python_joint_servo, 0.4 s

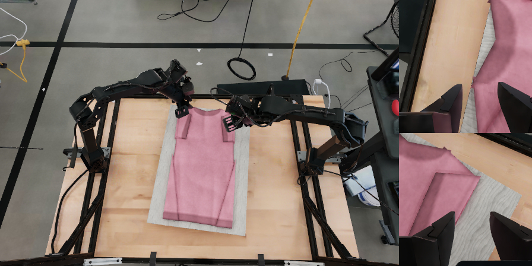R joints -16 91 78 -59 21 46, 158 -147 186, 43 17 -89, 41 -91 2, 30. L joints 39 108 86 -38 16 26, 246 59 150, 7 -55 -83, -99 -14 1, 30. Camera -293 11 1046, 41 1 -91, 1 -100 0
right.servo_j([-0.274, 1.581, 1.364, -1.025, 0.364, 0.798])
right.gripper.move(0.030)
left.servo_j([0.676, 1.889, 1.505, -0.664, 0.273, 0.447])
left.gripper.move(0.030)

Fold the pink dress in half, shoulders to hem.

right.servo_j([-0.584, 1.559, 1.201, -0.617, -0.069, -0.096])
left.servo_j([0.676, 1.888, 1.505, -0.664, 0.274, 0.447])
